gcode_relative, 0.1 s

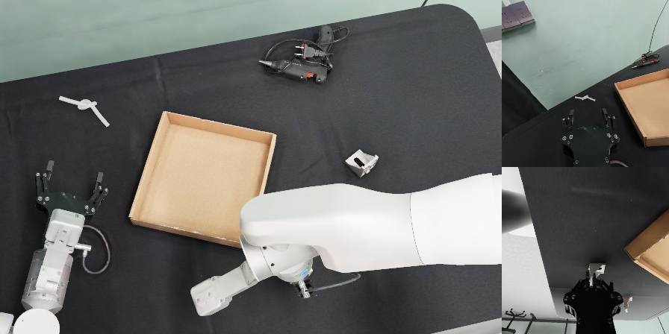R 356 -76 33, 3 -17 -98, 99 16 0, 6. L 578 244 79, 95 -28 -13, -31 -89 -34, 70. Camera 173 42 976, 37 -8 -92, -21 -98 0

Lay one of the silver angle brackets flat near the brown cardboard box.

T1 G91 G1 X-0.2 Y0.9 Z2.7 A0.0 B0.0 C0.0 S0.0
